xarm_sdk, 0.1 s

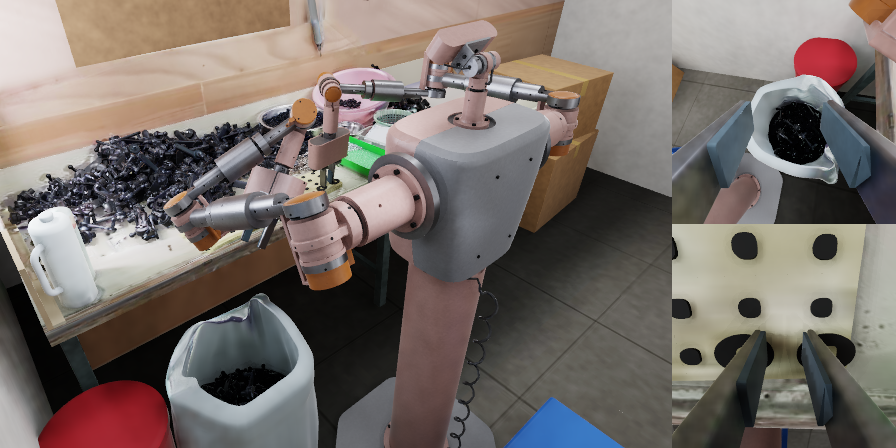R 511 -49 28, 11 -1 -99, 9 -100 2, 23. L 271 353 125, -20 63 -75, 97 22 -8, 46. Camera -487 752 740, 63 -53 -56, -64 -77 0
right.set_servo_cartesian([511.3, -48.6, 28.2, 179.0, -6.3, 5.3])
right.set_gripper_position(248)
left.set_servo_cartesian([271.5, 352.7, 125.1, -174.2, -41.3, 98.7])
left.set_gripper_position(503)

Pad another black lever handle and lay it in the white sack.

right.set_servo_cartesian([512.1, -49.1, 39.7, 178.8, -6.1, 5.3])
right.set_gripper_position(258)
left.set_gripper_position(493)
